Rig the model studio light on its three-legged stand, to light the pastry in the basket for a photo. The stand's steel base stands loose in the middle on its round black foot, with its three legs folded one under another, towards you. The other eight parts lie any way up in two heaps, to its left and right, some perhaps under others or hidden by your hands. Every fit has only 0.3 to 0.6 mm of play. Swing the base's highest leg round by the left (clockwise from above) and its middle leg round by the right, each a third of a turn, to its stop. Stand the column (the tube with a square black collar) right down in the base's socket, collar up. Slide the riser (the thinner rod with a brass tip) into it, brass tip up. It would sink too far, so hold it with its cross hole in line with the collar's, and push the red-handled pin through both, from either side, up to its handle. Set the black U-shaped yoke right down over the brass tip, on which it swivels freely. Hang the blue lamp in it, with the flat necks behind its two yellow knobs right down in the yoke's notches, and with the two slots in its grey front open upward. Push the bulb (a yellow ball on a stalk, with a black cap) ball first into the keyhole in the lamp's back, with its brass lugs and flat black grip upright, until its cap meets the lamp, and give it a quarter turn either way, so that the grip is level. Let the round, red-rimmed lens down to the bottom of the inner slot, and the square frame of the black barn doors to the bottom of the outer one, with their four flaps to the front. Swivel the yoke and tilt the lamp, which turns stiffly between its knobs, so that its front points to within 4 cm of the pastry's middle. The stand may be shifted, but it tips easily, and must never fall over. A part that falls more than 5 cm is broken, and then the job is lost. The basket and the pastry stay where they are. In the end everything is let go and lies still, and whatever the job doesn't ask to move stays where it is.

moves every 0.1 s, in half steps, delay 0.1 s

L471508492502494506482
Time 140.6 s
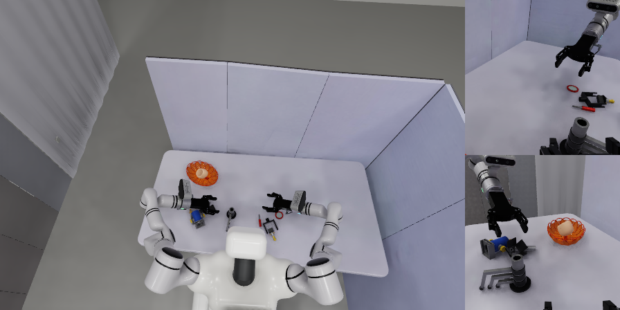C560 R548826372419548533538501593064e592772300 L490825366587549511521485403065e441773310

L445518486503488512482
L430526477503486512488
L455518484501492508500
L455518486501490508500
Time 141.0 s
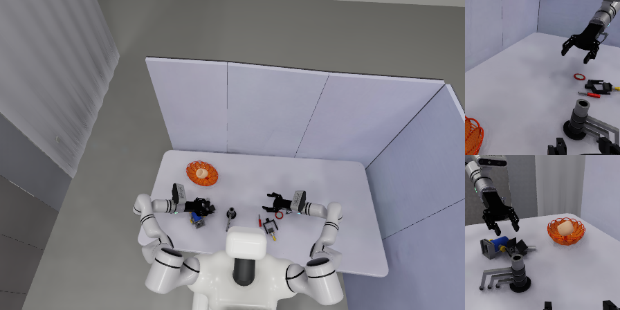C560 R548826372419548533538501593064e592772300 L481828363582554518528490405047e440775304

L441518485503488512500
L434524479503486512500
L455516486503490508500
L463514487500492506500
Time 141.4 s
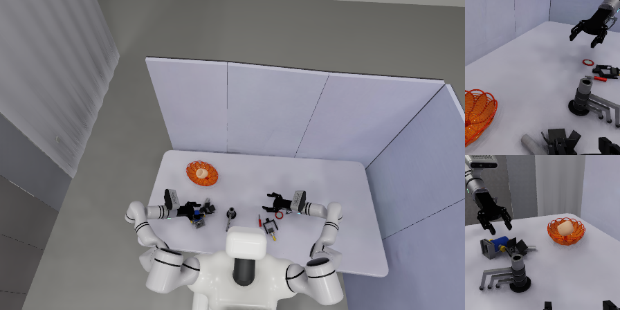C560 R548826372419548533538501593064e592772300 L470832361577559525536494407047e438777298

L463512491502494506500
L463512491503494508500
L469510492500494506500e486502475
L477508494500494504500e486500477
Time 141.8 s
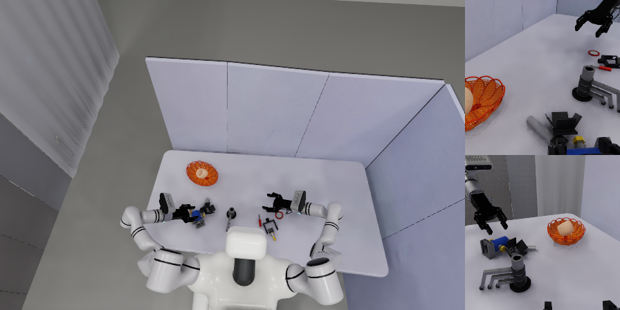C560 R548826372419548533538501593064e592772300 L464834359573562529540497408047e437778295

L480506496500494504500
L484504495
L488504495500498502500
L488504497
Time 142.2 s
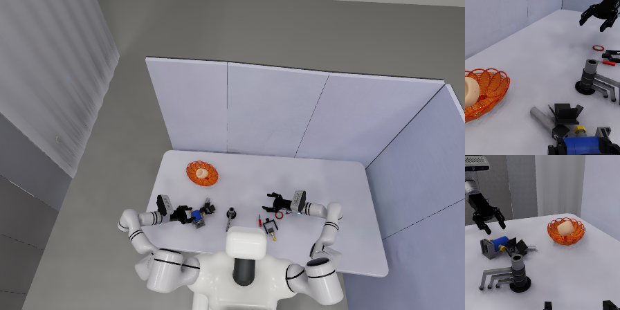C560 R548826372419548533538501593064e592772300 L460835358571563532542498409047e435778292

L488504499502498502500
L486504499
L490502497500496502500
L494500498
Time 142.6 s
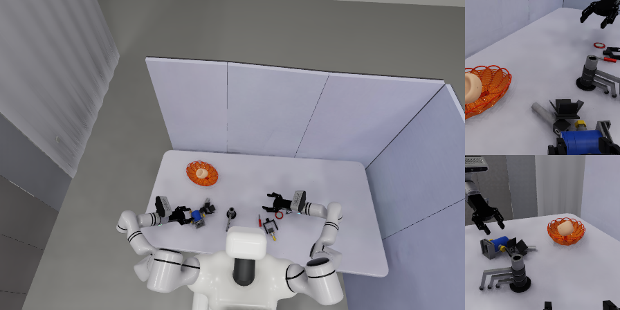C560 R548826372419548533538501593064e592772300 L458836357570564533543499410047e434778291

hold
hold
hold
L525502512
L552500526
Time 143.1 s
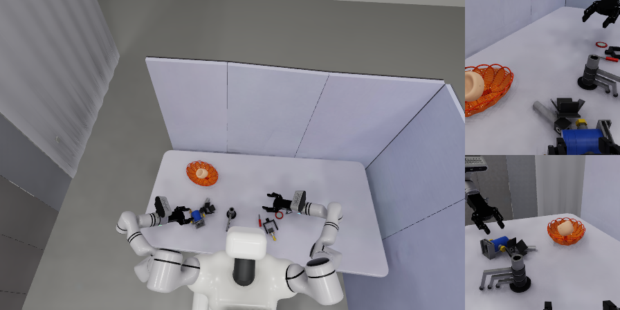C560 R548826372419548533538501593064e592772300 L458836358569564534545499410047e435778290

L558498527
L550502524502504500500
L542506521
L540504519
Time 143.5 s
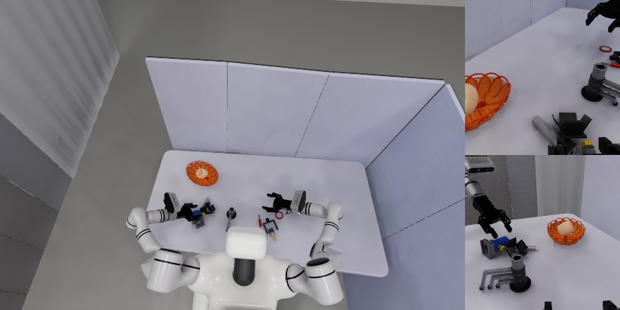C560 R548826372419548533538501593064e592772300 L468836362569564533544499410047e440779292

L531504516e502500498
L517502509e492498495
L506506506
L506510506
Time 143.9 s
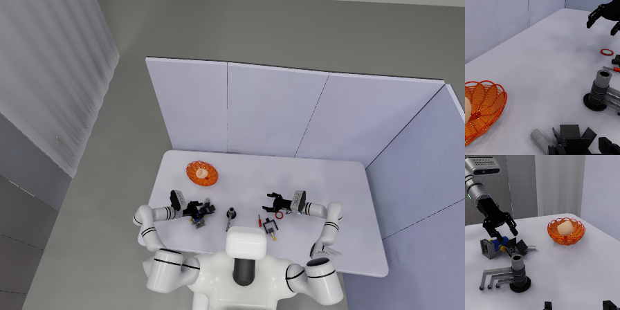C560 R548826372419548533538501593064e592772300 L473837365569564533543499410047e442780292

L512510505
L512508505
L510506505e490498497
L510506505e486498495
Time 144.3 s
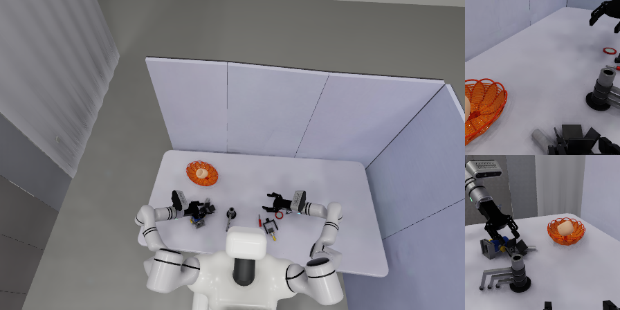C560 R548826372419548533538501593064e592772300 L475839366569564533543499410047e442780292

L504506504
L504506504
L504502502500500498471
L504500500500502500471
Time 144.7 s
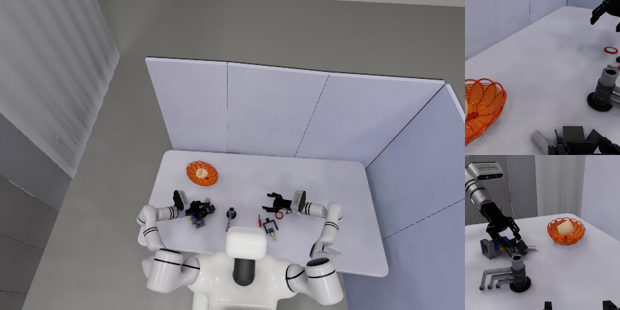C560 R548826372419548533538501593064e592772300 L476840366569564533544499410042e441780292

L502498502500500500481
L500498502502500500488e483496493
L502500502502500500488e483496493
L496500500500500500488
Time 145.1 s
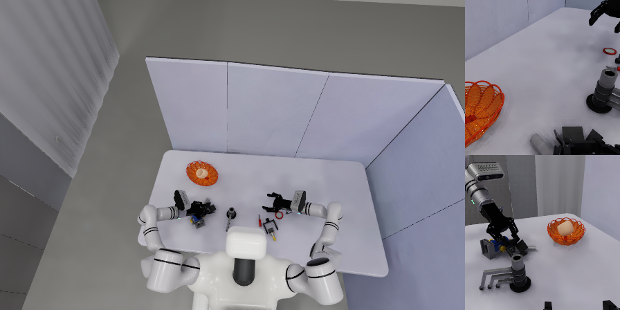C560 R548826372419548533538501593064e592772300 L476840367570564533543499410031e440779292

hold
hold
hold
hold
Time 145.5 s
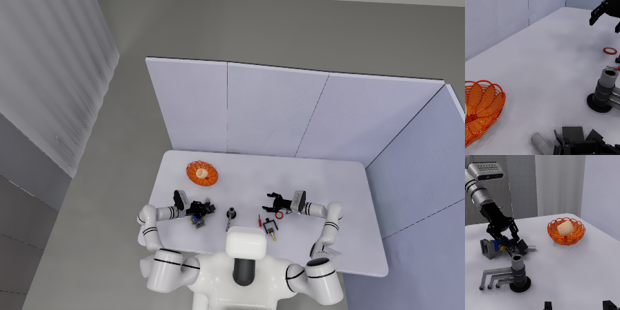C560 R548826372419548533538501593064e592772300 L476840367570564533543499410031e439779291

hold
hold
hold
L500458498
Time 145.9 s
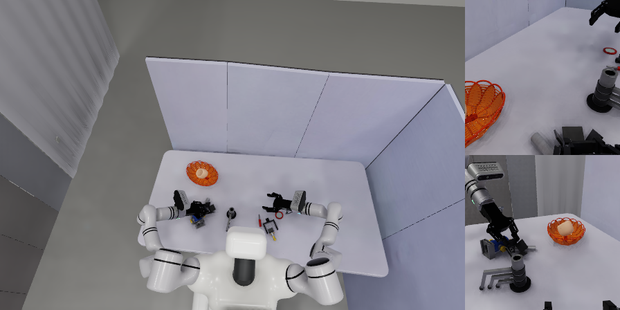C560 R548826372419548533538501593064e592772300 L476840367570564533543499410031e439779291

L502414496
L512442469495502516490
L519492440488502529490
L518512450490502521490e501504466
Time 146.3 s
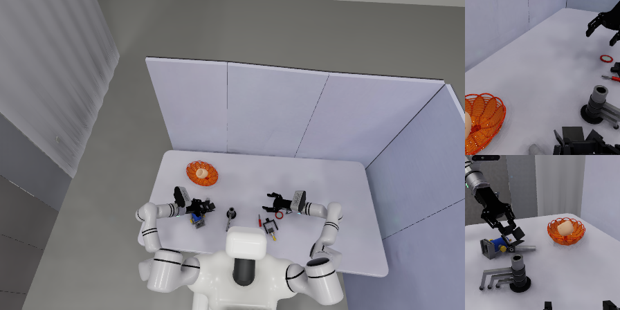C560 R548826372419548533538501593064e592772300 L478829363565569531544499410031e439780288

L514510455492500521490e493500468
L514512445488498529490
L515510457492502521490
L515510457492502521490e495498488
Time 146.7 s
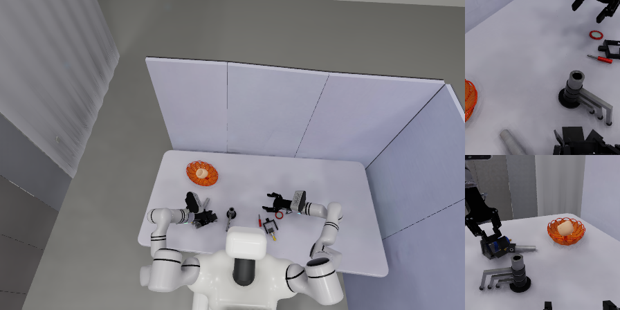C560 R548826372419548533538501593064e592772300 L482831353553581525544499410031e440781282

L516512449488498525490e489498493
L513508457492502521490
L503510468495502518490
L510510469495500516490e491496507
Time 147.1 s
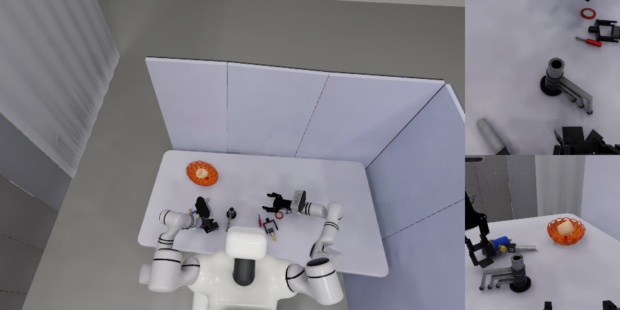C560 R548826372419548533538501593064e592772300 L484834344540590519544499410031e440780281

L514508471493500513490e483494513
L503506482497502512490
L503504488499502510490
L504508494e483494509
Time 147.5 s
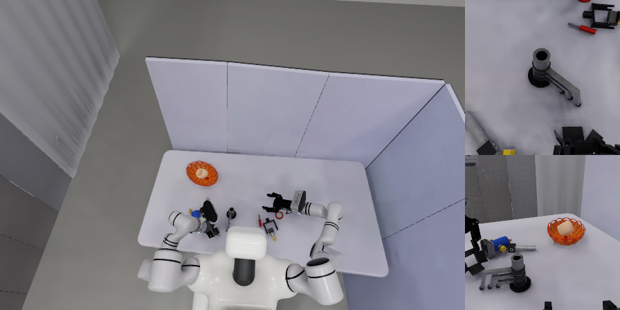C560 R548826372419548533538501593064e592772300 L486836338532594515544499410031e438780283

L502510500e473490508
L496512502
L498510502
L500510500
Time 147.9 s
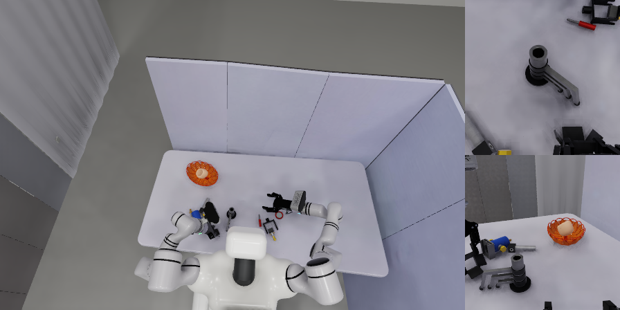C560 R548826372419548533538501593064e592772300 L487837337531594515544500410031e435779283

L498510500e480492504
L500510500e478490506
L498506502
hold
